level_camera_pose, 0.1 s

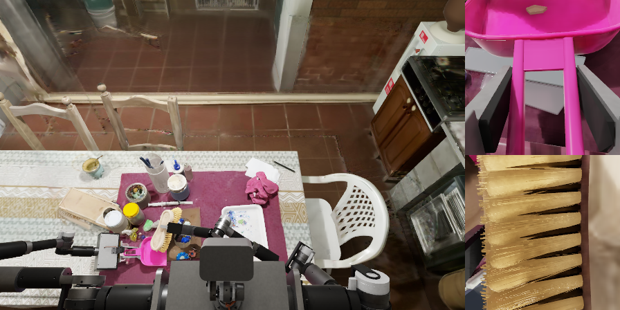R -288 1235 434, -80 53 29, -59 -79 -17, 66. L -449 1307 340, 76 63 14, 12 7 -99, 32. Camera 1349, 0 83 56, 100 0 0
R428809358420553529441421483066 L388827335576563514512507401032

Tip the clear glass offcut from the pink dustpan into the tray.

R430806359419552529443420483054 L389826335577562514512508401022
